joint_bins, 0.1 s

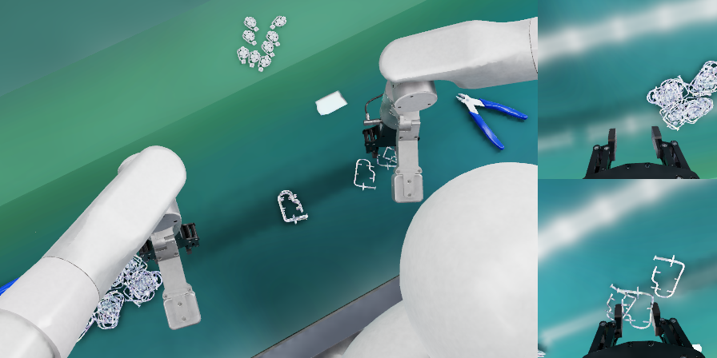R joints 95 43 -125 -100 -7 -10 59, 376 -201 40, 0 -2 -100, 39 92 -2, 32. L joints -103 44 122 -103 20 -42 -56, 374 197 101, 0 0 -100, 19 98 0, 42. Camera 19 227 1221, 32 -18 -93, -49 -87 0

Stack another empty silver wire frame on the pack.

127 121 131 130 131 129 129 105 128 128 128 128 128 128 128 155
